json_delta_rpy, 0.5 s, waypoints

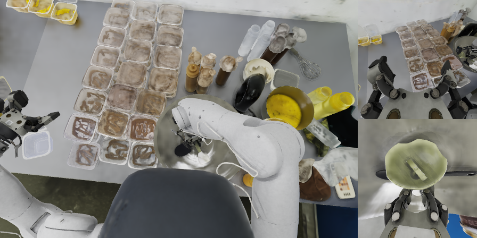R 320 -65 40, -27 -20 -94, 54 -84 2, 14. L 354 444 343, 88 -38 -30, -39 -92 1, 121. Camera 192 -2 907, 26 3 -97, 11 -99 0

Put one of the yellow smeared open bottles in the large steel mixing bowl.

{"right": {"position": {"x": 1.1, "y": -2.7, "z": 9.3}, "rotation": {"roll": -0.1, "pitch": 0.3, "yaw": -0.1}, "grip": 0.78}}
